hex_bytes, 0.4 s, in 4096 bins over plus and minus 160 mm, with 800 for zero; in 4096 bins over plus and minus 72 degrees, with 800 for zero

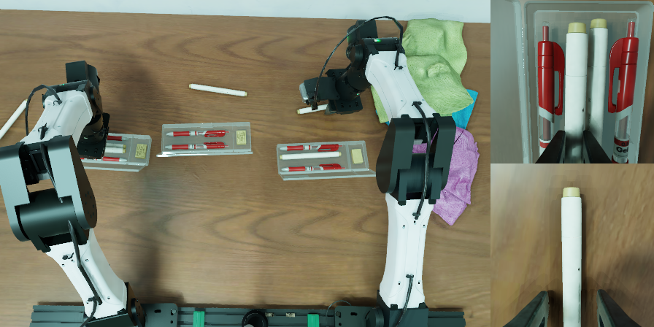R 217 913 458, -27 96 4, -20 -10 97, 31. L -330 899 340, -26 97 -1, 6 2 100, 12. Camera 930, 2 95 32, 100 -2 0

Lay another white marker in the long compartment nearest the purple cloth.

800800800800800800FFF7FD7FD8098037FF800B3F
